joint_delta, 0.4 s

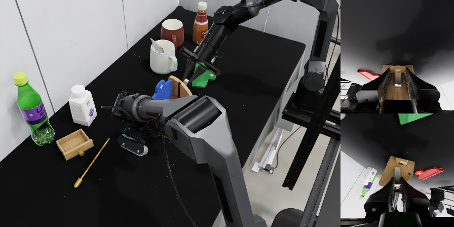R joints 8 99 -56 61 45 52, 344 -114 88, 24 67 -70, -96 5 -29, 13. L joints -20 115 -77 -38 52 -83, 360 72 32, 0 -51 -86, 100 -4 2, 36. Camera -2 635 787, 33 -61 -72, -88 -48 0

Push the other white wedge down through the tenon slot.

R505508506502496503487 L498503500506502501464
